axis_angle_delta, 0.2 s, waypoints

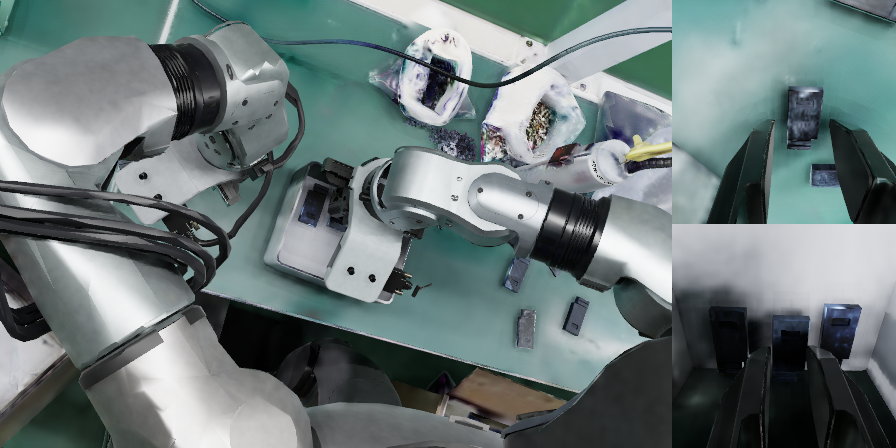R 215 24 25, -1 1 -100, 4 100 1, 18. L 213 163 16, -1 0 -100, 62 78 -1, 31. Camera 72 229 689, 18 -28 -94, 28 -90 32

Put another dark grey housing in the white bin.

right position: -0.1 -0.3 -0.6; rotation: -0.86 0.51 0.04 0.7; gripper: 1.2
left position: -0.1 0.1 -0.1; rotation: 0.97 0.24 -0.06 0.4; gripper: 1.2
